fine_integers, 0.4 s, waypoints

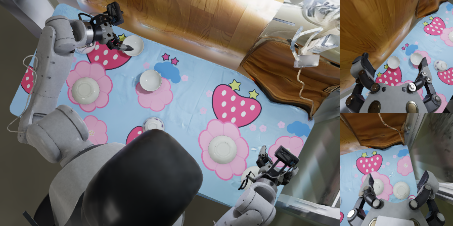R 453 -236 219, 80 14 -59, 17 -99 -1, 121. L 361 436 248, 76 -33 -56, -40 -92 0, 121. Camera 149 -18 1470, 10 11 -99, 74 -67 0
45302,-23646,21868,-27184,-2240,-13806,12060,36119,43581,24819,25631,-5386,13590,12060

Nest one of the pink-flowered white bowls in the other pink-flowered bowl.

45302,-23646,21868,-27184,-2240,-13806,12060,35620,41256,22250,26348,-7106,11822,12060
